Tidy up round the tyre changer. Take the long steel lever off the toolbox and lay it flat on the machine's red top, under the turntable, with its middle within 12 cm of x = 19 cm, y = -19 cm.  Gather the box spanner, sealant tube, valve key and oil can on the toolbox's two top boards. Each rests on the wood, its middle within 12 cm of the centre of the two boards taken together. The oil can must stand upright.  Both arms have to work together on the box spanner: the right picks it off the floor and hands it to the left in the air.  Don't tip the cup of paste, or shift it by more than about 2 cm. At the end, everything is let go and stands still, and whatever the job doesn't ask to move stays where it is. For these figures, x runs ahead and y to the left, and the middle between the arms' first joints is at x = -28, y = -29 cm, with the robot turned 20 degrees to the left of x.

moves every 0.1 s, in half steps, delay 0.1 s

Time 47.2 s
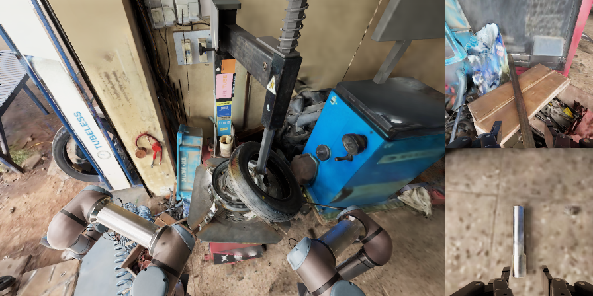C546 R655889343497599510595500531040 L364837376576562519524500403054

R468584550 L580598511500474498500
R477580536 L570588511500480498500
R485576526 L562580513500486498500
R491558516 L556572512500490500500
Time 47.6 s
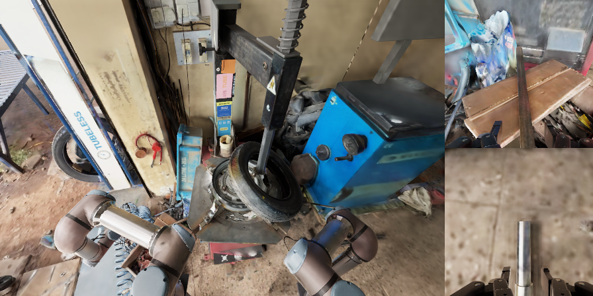C546 R650901351497599510594500533040 L375851378573562529538500407054

R494538510 L552566513500494500500
R497522505 L535550511
R497510503 L524534507
R498506500 L515520503
